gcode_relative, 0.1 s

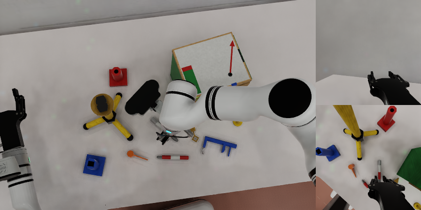R 321 -57 28, 1 0 -100, 58 -82 0, 26. L 485 344 152, 99 9 4, 9 -100 1, 62. Camera 171 13 935, 25 -6 -97, -23 -97 0

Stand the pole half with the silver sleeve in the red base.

T1 G91 G1 X0.9 Y-0.1 Z-2.2 A0.0 B0.0 C0.0 S25.5
